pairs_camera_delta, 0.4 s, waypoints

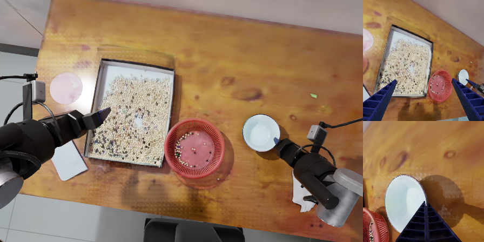R 291 57 959, -21 -46 86, 80 42 42, 2. L -212 -18 733, 38 -40 83, 87 -15 -47, 103. Camera 1002, 0 -17 -98

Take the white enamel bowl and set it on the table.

R: position x=-1 y=+3 z=+7 rotation rx=-0.2 ry=+0.0 rz=+0.0 grip=-2 | L: position x=+0 y=+0 z=+0 rotation rx=+0.0 ry=+0.0 rz=-0.1 grip=+1
